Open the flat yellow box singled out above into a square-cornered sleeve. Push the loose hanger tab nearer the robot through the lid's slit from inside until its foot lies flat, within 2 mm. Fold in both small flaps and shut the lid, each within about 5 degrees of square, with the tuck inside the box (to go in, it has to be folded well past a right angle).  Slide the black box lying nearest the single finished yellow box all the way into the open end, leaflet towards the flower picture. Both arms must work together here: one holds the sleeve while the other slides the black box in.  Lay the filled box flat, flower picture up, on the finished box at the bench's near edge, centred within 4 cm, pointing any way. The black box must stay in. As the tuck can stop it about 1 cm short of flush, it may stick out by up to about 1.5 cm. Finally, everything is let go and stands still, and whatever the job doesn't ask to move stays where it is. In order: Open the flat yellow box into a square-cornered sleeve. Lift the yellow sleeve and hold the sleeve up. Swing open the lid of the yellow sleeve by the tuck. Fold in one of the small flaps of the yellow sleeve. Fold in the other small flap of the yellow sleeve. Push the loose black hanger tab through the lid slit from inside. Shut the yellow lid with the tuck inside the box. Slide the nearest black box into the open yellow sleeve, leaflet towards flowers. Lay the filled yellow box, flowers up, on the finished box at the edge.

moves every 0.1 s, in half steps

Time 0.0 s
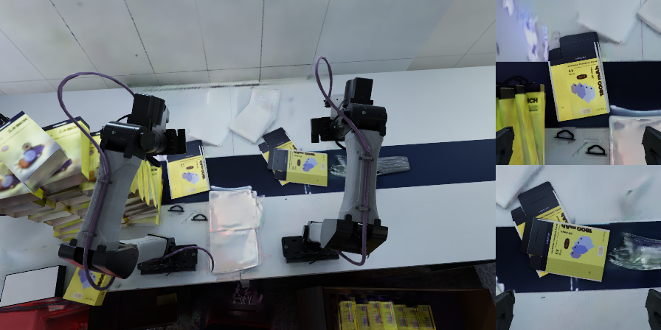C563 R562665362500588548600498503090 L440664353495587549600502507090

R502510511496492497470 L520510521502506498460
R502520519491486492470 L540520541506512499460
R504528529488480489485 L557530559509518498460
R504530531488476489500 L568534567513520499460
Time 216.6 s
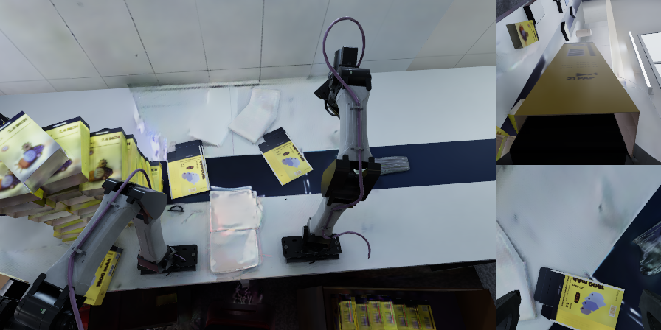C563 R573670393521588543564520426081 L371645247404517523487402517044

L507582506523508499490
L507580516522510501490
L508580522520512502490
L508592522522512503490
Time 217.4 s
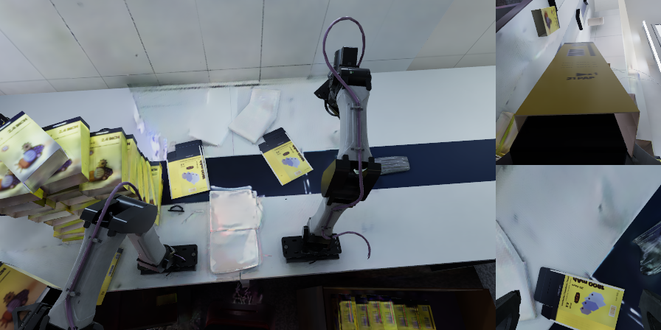C563 R573670393521588543564520426081 L373671246407521530484403517044

L507568534525508505490
L509562535523508505490
L512562539521506506490
L514578542525506505490
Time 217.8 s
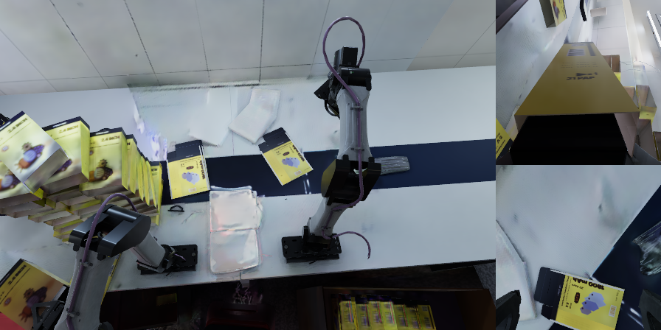C563 R573670393521588543564520426081 L374683248408521535485403517044

L512562539528504504490
L516558542525504505490
L518558543523502505490
L523574548528502504490
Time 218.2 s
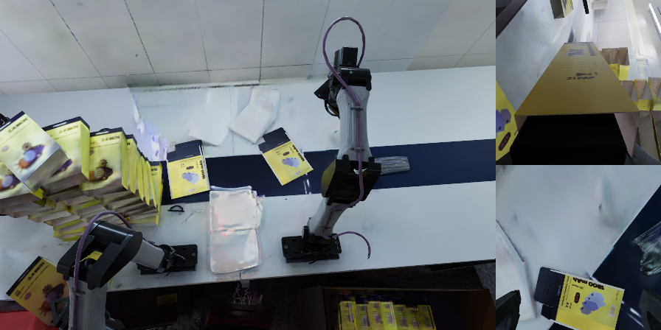C563 R573670393521588543564520426081 L375695250409519538487402517044

L519554545528500502490
L523550546524500503490
L525546546522498505490
L526552550526498503490
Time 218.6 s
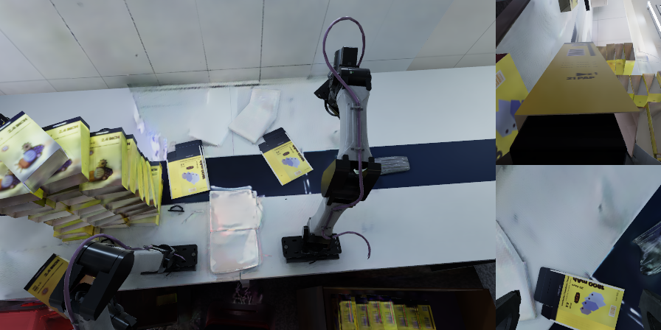C563 R573670393521588543564520426081 L378706253409516538489402515044

L524544550526500501490
L519524545522500501490
L518514543522498501490
L516508542527498499490
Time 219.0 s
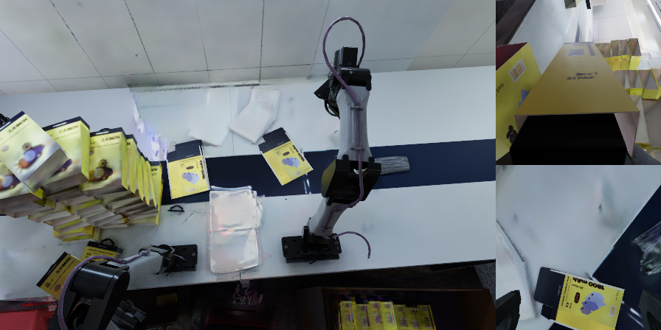C563 R573670393521588543564520426081 L381713255409515538491402518044

L515508544531498498490
L516504542533498497490
L514498542533498497490
L514496542533498497490
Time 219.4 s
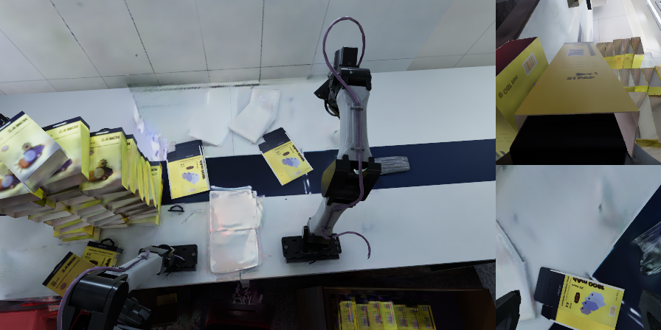C563 R573670393521588543564520426081 L382717256408515537492402519044

L513496544535498497490
L511494543535498497490
L510488541535500497490
L506482538535500497490
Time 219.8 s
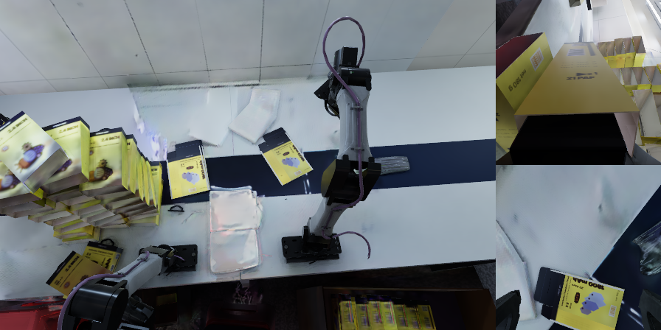C563 R573670393521588543564520426081 L383719257408514537493402520044

L506478538538500496490
L506476538538500496490
L506476538538500496490
L506476538538500496490
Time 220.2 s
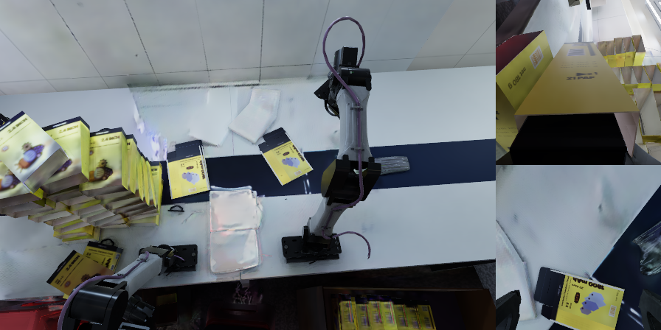C563 R573670393521588543564520426081 L383719258408514537493402519044

L505476534538500494490
L503476523534500495490
L501476515528500496490
L502480511523500497490
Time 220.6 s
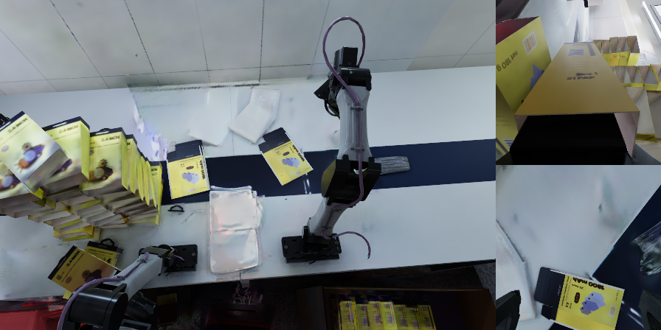C563 R573670393521588542564520426081 L384718261408512538492401512044

L500482508519500496490
L501486506515500497490
L499490504511498498490
L500492502509498498490
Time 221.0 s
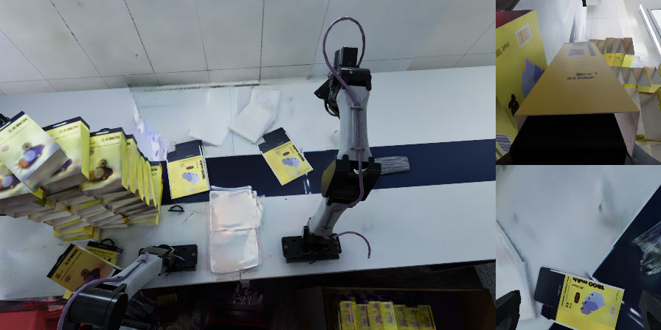C563 R573670393521588542564520426081 L384717262408510539491401506044

L500496500
hold
hold
hold
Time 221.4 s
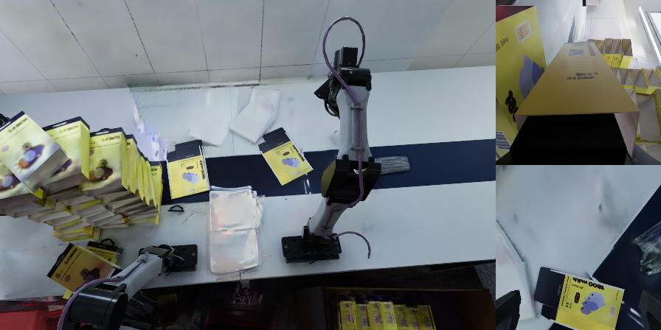C563 R573670393521588542564520426081 L384716262408510539490401503044

hold
hold
hold
hold
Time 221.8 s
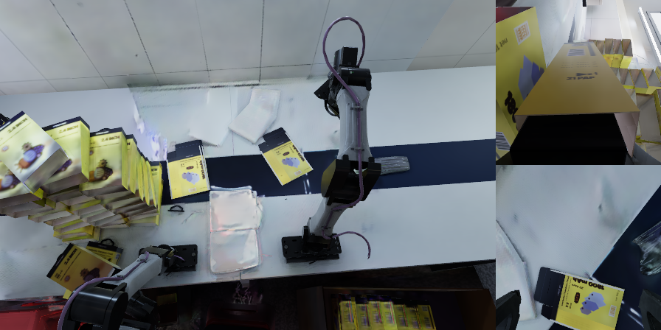C563 R573670393521588542564520426081 L384716262408510539490401503044

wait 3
L500516498499500506490
L500530498500500508490
L500530498502500509490
L500528498500500508490
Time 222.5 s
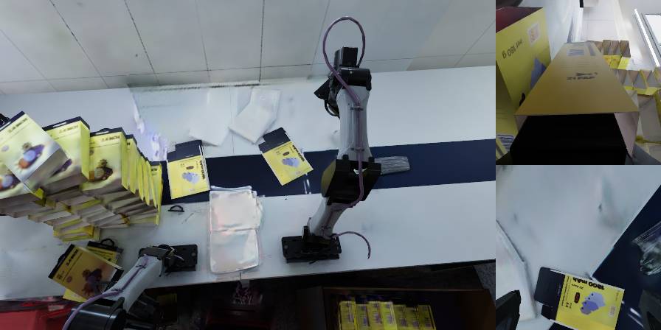C563 R573670393521588542564520426081 L384720262408507538493400501044

L500522498498502510490
L500524500500502508490
L502520502500502508490
L503514505
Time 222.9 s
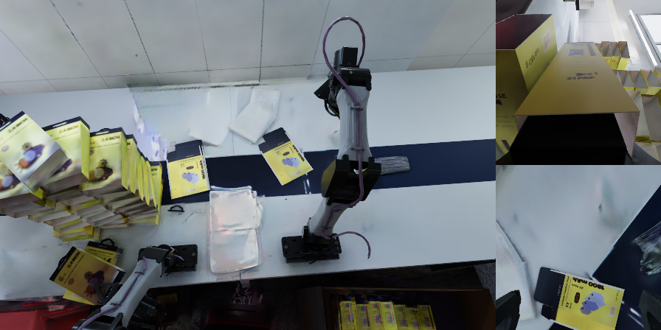C563 R573670393521588542564520426081 L383724261407503537497400502044

L503514507
L503510507
L502514509504504501490
L504516511504506499490
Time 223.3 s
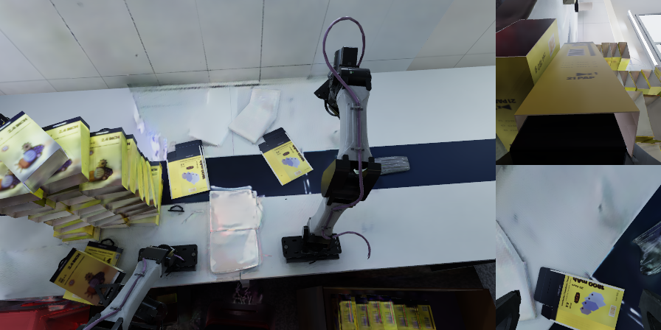C563 R573670393521588542564520426081 L383725260407503536498400503044

L504514511504506499490
L504512511502506500490
L504510511502506500490
L504510511502506500490
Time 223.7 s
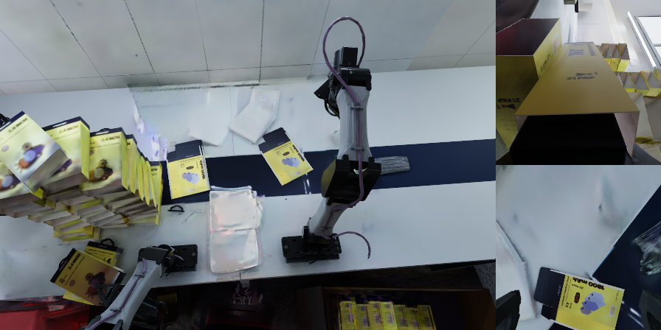C563 R573670393521588542564520426081 L383726260407502536498400502044

L504508511500506500490
L504508511500506500490
L504508511500506500490
L504506509498506500490
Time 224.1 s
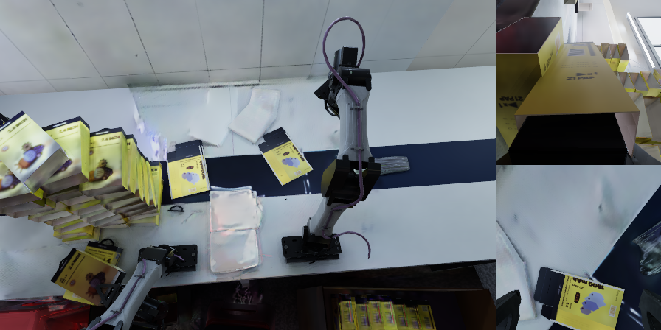C563 R573670393521588542564520426081 L383726260407502536498400501044

L503504507
L503504507
L503504507
L503504505
L503502505
L503502505
L501502504
L501502504
L501502504
L501502504
L501502504
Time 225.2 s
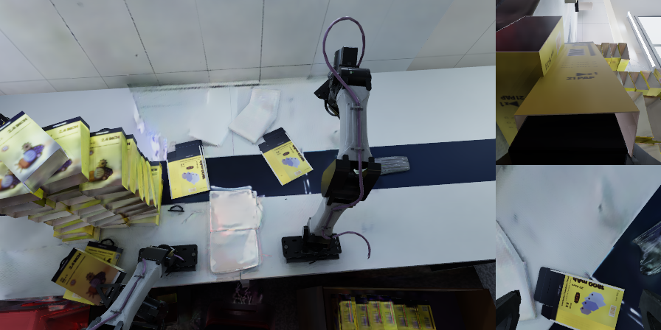C563 R573670393521588542564520426081 L383726260407502537498400501044

L501502504
L501502504
L501502504
L501502504
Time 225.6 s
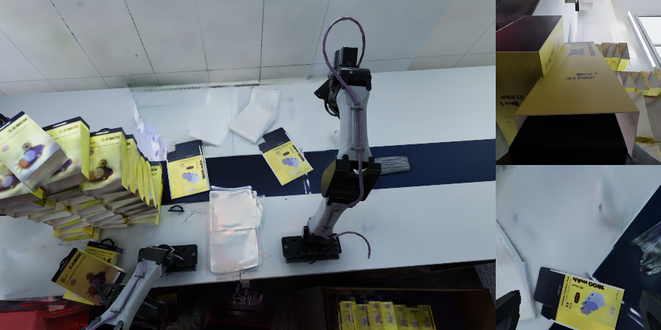C563 R573670393521588542564520426081 L383726261407502537498400501044

L501502504498502502525
L501502504498502502525
L498500498502498500518
L494492489508490500500
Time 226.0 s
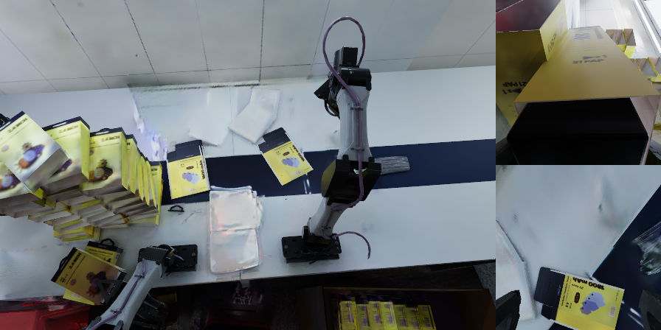C563 R573670393521588542564520426081 L385728263410504543498400506067

L493490484510488500500
L493490484510488500500
L493492486510490500500
L494492489508492500500
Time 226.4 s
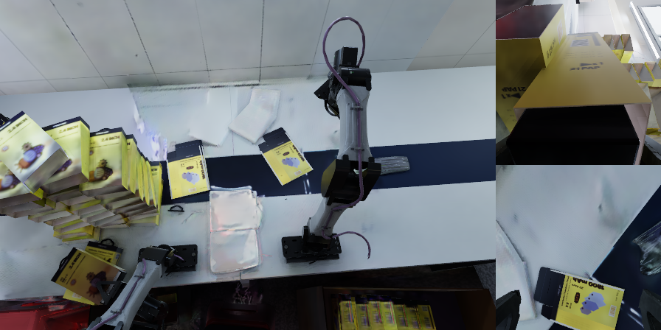C563 R573670393521588542564520426081 L384727262409503541499400504067

L510496480504496499500
L525498468502500498500
L533498458501504496500
L533498458499508496500
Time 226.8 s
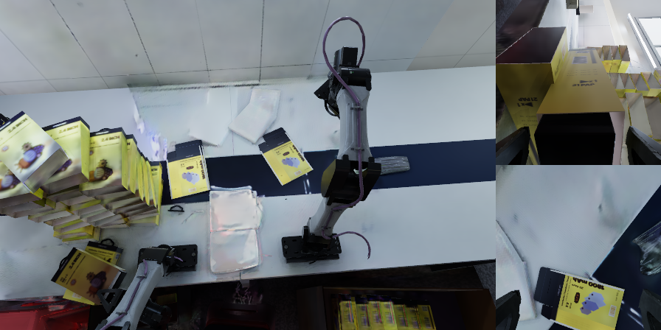C563 R573670393521588542564520426081 L387727255407503535498400503067

L528498465500512492500
L522496464502512490500
L515494458499510485500
L508494453497508483500
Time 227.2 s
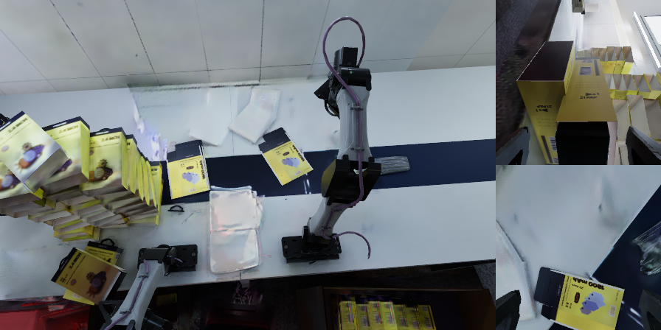C563 R573670393521588542564520426081 L389728249407506537495400504067

L504494454496506479517
L500496459496504479517
L499500467496504479509
L499506477495504485500
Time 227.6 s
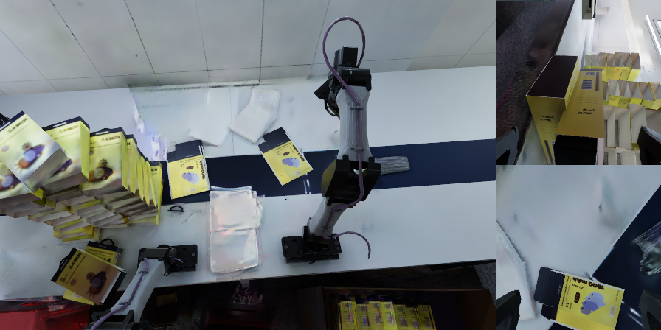C563 R573670393521588542564520426081 L389726241408514537486401505083

L498508479493504486500
L498508481491504486500
L498506479488504487500
L497506475486504487500
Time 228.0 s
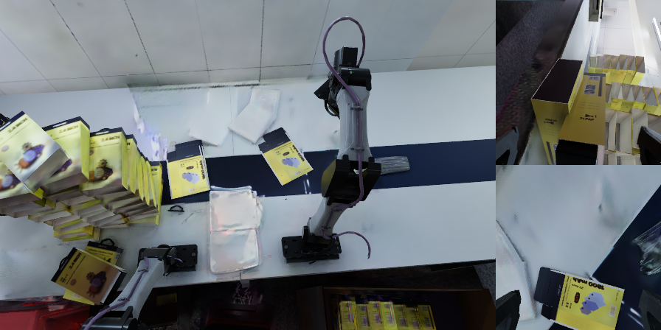C563 R573670393521588542564520426081 L389726239409518537482402504083

L497508475486504487500
L497508475486504487500
L498506479486504489500
L500504482487502493500
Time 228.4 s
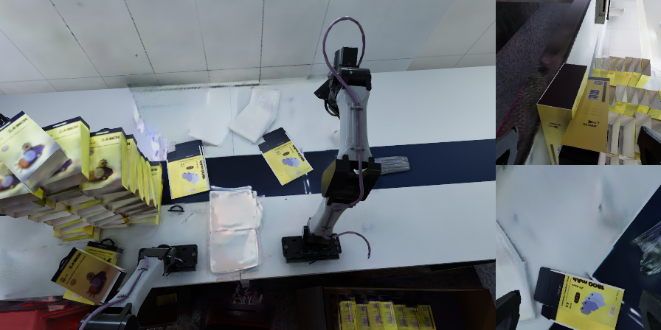C563 R573670393521588542564520426081 L388727237410522537478403504083

L501504488487502495500
L501504488487504495500
L500504490487504495500
L500502490487504495500
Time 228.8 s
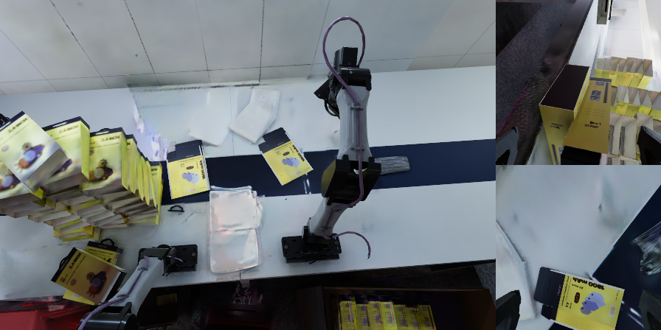C563 R573670393521588542564520426081 L388727236410524537477403506083

L502502490488502498500
L502502492492502498500
L501504496
hold
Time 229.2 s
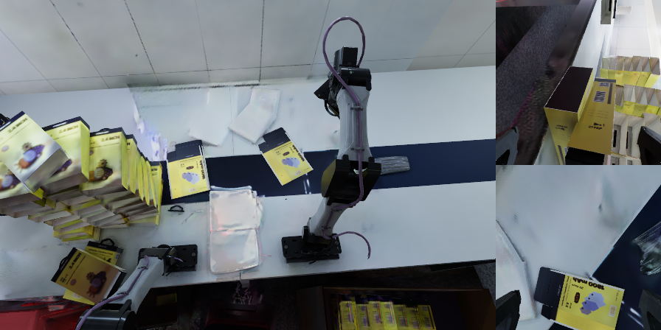C563 R573670393521588542564520426081 L388727235411526537476404510083

hold
hold
hold
hold
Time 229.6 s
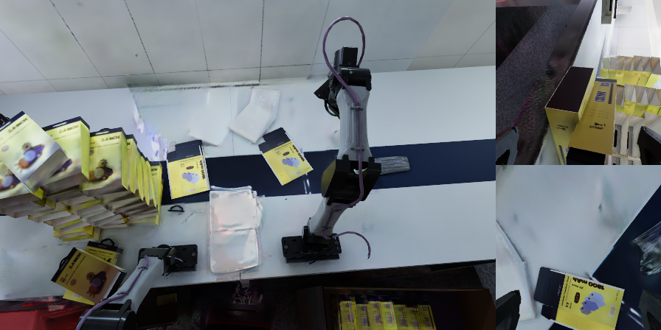C563 R573670393521588542564520426081 L388727235411527537475404510083

hold
hold
hold
hold
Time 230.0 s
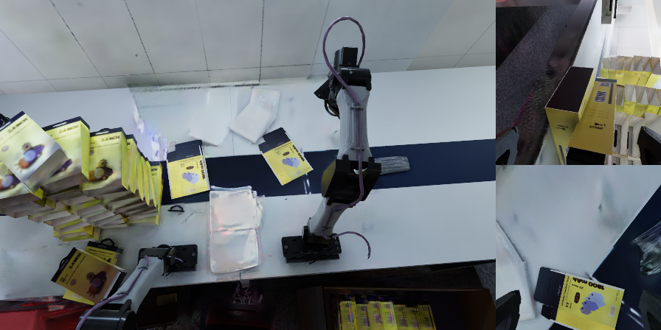C563 R573670393521588542564520426081 L388727235411527537475404510083

hold
hold
hold
hold
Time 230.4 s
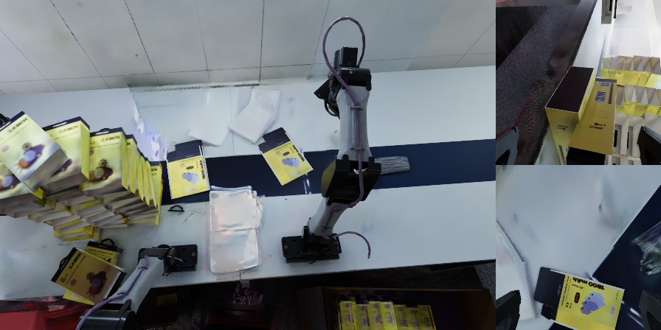C563 R573670393521588542564520426081 L388727235411527537475404510083

done
